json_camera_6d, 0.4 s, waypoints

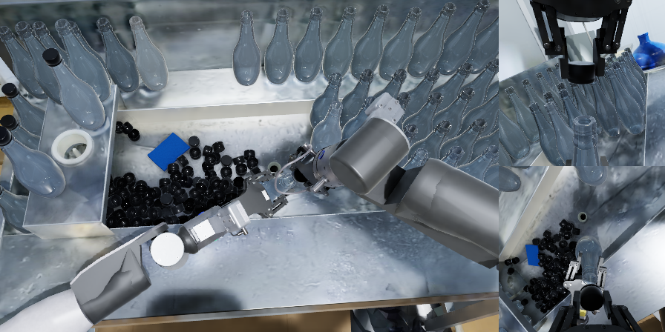R 92 15 753, -20 12 97, 65 76 4, 28. L 65 36 880, 82 -46 35, 49 87 -2, 37. Camera 983, 0 -45 -90
{"right": {"position": [0.092, 0.015, 0.753], "rotation": [0.733, -0.642, 0.226, 0.651, 0.758, 0.041], "gripper": 0.028}, "left": {"position": [0.065, 0.036, 0.880], "rotation": [0.292, -0.189, -0.937, 0.493, 0.870, -0.022], "gripper": 0.037}}

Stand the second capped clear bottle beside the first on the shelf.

{"right": {"position": [0.092, 0.018, 0.758], "rotation": [0.734, -0.639, 0.231, 0.650, 0.759, 0.035], "gripper": 0.000}, "left": {"position": [0.066, 0.033, 0.873], "rotation": [0.283, -0.177, -0.943, 0.495, 0.869, -0.015], "gripper": 0.000}}
